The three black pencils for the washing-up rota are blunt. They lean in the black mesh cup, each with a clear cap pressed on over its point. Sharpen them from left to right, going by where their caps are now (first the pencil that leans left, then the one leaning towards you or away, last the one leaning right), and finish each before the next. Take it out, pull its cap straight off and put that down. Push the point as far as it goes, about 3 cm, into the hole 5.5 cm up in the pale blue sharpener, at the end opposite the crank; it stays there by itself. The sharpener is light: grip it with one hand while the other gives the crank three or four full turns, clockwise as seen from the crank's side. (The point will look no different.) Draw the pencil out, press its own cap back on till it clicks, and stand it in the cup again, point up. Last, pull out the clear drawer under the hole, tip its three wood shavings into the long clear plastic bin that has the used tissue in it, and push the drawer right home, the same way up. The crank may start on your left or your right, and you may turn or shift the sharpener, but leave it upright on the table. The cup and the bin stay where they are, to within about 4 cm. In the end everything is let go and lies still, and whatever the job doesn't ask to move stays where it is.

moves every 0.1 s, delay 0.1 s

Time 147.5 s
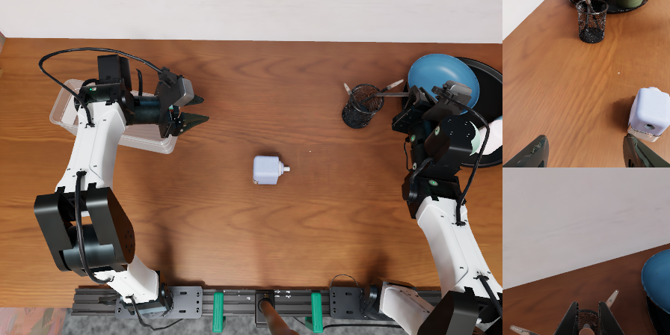C571 R585651348507517598598519489010 L474671342586544525527501404043

R470438493501492520491
R461469499495491529491
R455491505491491534491
R454496505490491536491
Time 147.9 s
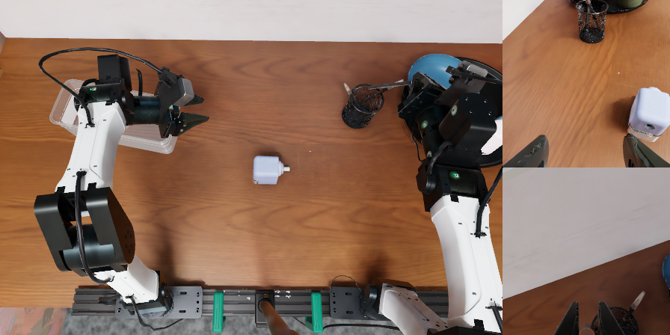C571 R577644347498527596592538491010 L474671342586544525527501404043

R454495502490491537491
R453486499492492538491
R452481498493492538491
R449490497491492538491
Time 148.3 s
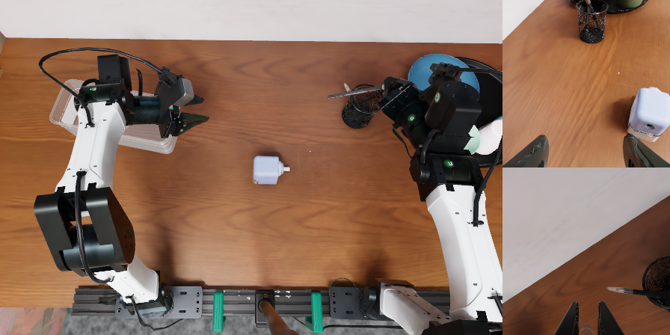C571 R564648348480537591574566489010 L474671342586544525527501404043

R447502495488491538491
R440514495487491538491
R434523495486491538491
R432540495485493533491
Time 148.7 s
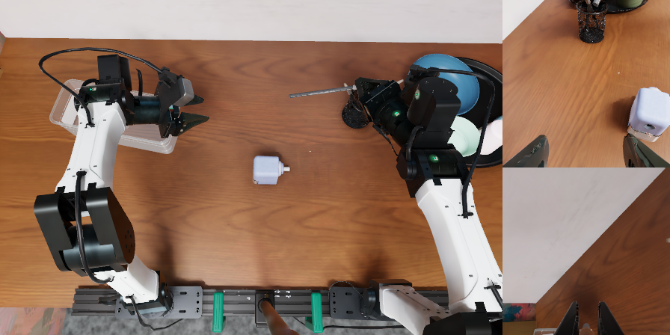C571 R547652348460535585548587487010 L474671342586544525527501404043

R434551496484495529491
R437554496485497526491 L500497500500508508500
R439555496485498524491 L499494501499515516500
R441554496485498522491 L505500507506522523500
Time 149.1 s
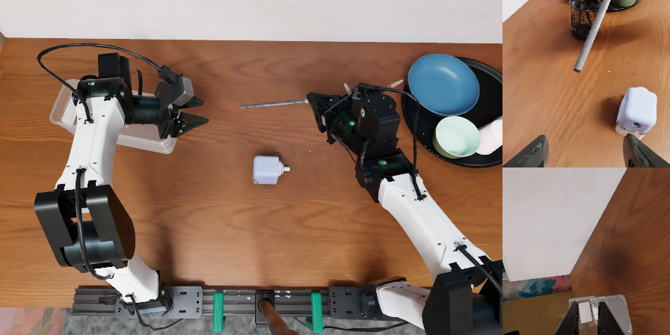C571 R525669348444530577525595481010 L474669340586549516523491403043

R442554496485498521491 L511511507510526526500
R447538490488500515491 L525518502510519520500
R452524482490501510491 L534519498510511513500
R471505487495503506491 L524510496506504507500
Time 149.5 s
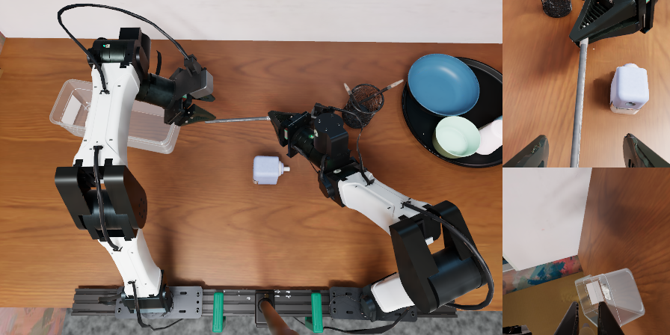C571 R505685344437530571512595470010 L482672342577564504502504400043

R488498496497504505491 L510499490501500504500
R500499502499504502491 L500503496500499502500
R500499501500502500491 L498516500498500502500
L498518499497500502500
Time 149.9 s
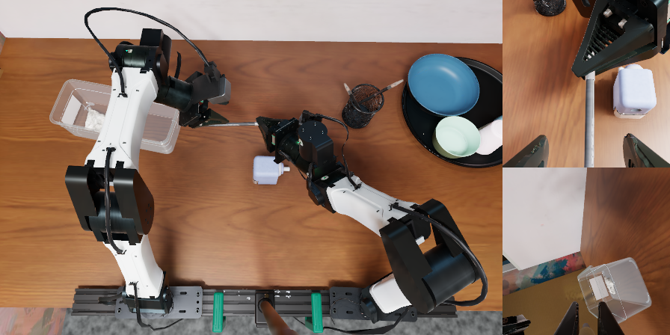C571 R503684343438529573509595469010 L485674341576565502501502400043

R498500499 L498515500497500502500
R498500499 L498513499
R497500499 L498511500
R497500499 L498510499
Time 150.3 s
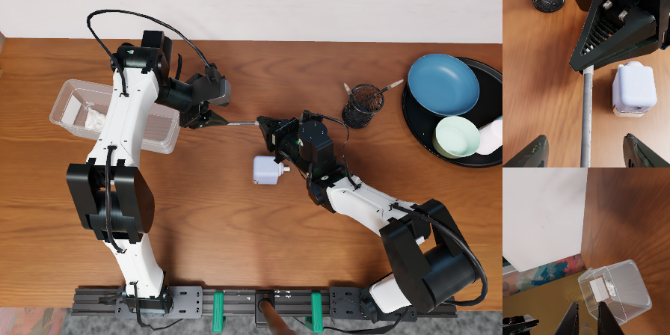C571 R503684344438529573509595469010 L485676341575566501501501400043

R497500499 L499510499
R497500499 L499510499
R497499499 L499510499
R498499499 L498510499
L498510499
L499509500
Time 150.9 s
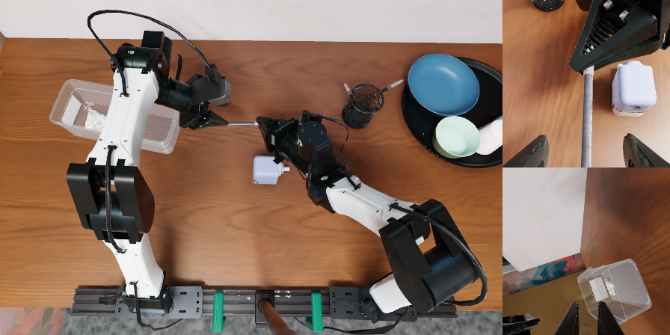C571 R503684343438529573509595469010 L485676341575566501501501400043

L499508500
L499508500
L499507500
R499498500 L499507500
R499498500 L499507500
R499498500 L499507500
R499498500 L499507500
R499498501 L499506500
